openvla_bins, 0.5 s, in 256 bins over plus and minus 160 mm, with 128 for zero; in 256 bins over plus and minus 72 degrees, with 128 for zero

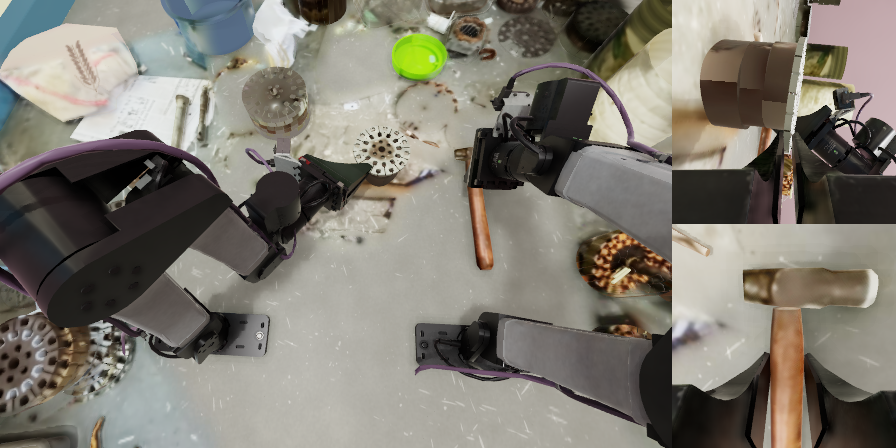R 277 -95 569, -1 -27 96, 100 2 1, 27. L 48 -100 523, 62 -69 39, 8 -43 -90, 7. Camera 546, -4 -30 -95

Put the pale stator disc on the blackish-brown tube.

125 126 119 129 128 128 175 128 124 118 130 130 127 135
